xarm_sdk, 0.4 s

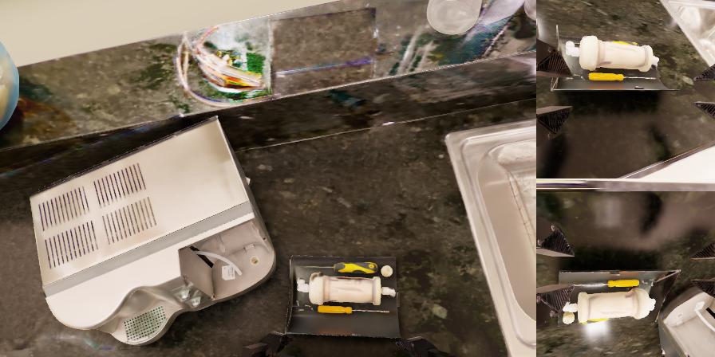R 205 -124 91, 56 40 -73, 82 -15 55, 32. L 240 81 94, 41 -50 -76, -82 15 -55, 33. Camera 147 -27 1042, 41 10 -91, -11 -98 -16
right.set_servo_cartesian([205.1, -123.7, 91.1, 143.0, -24.4, 96.9])
right.set_gripper_position(266)
left.set_servo_cartesian([239.7, 81.0, 93.8, -144.3, -20.5, -114.6])
left.set_gripper_position(271)

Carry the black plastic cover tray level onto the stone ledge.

right.set_servo_cartesian([226.3, -113.5, 66.5, 143.1, -24.8, 98.0])
right.set_gripper_position(262)
left.set_servo_cartesian([252.1, 64.2, 67.4, -144.3, -20.9, -113.6])
left.set_gripper_position(261)
